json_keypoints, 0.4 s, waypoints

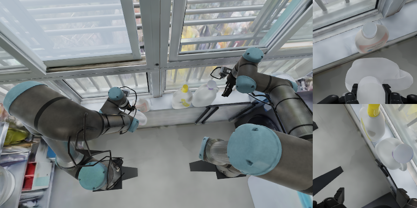R 409 -392 505, 0 0 -100, 86 -50 0, 88. L 418 239 310, 8 -4 -100, -36 -93 0, 44. Camera -7 56 1339, 40 -2 -92, -9 -100 -1
{"right": {"points": [409.7, -391.7, 625.1, 362.8, -364.8, 505.2, 455.7, -419.0, 504.9]}, "left": {"points": [407.9, 243.3, 429.2, 406.5, 209.0, 309.8, 429.5, 269.1, 309.7]}}

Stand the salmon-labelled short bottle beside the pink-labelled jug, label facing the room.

{"right": {"points": [409.0, -392.7, 625.1, 363.7, -364.8, 505.1, 455.3, -419.2, 505.1]}, "left": {"points": [415.5, 49.2, 428.8, 421.0, 37.6, 308.9, 420.0, 61.6, 309.0]}}
